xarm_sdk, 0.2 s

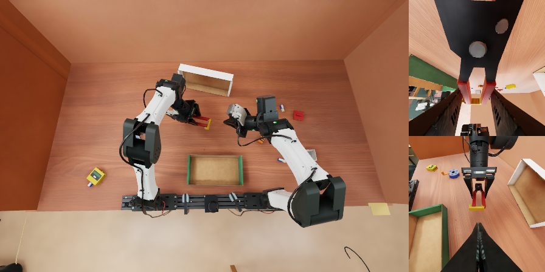R 318 -68 169, 26 78 -57, 94 -33 -3, 0. L 365 56 90, -19 -54 -82, 94 -33 0, 45. Camera 39 25 878, 30 0 -95, -1 -100 0
right.set_servo_cartesian([317.9, -68.5, 169.5, -177.4, -55.3, 68.4])
right.set_gripper_position(0)
left.set_servo_cartesian([364.8, 56.4, 90.0, -179.9, 35.1, 70.9])
left.set_gripper_position(410)

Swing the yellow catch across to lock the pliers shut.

right.set_servo_cartesian([317.7, -70.3, 167.1, -177.1, -54.8, 67.4])
left.set_gripper_position(0)
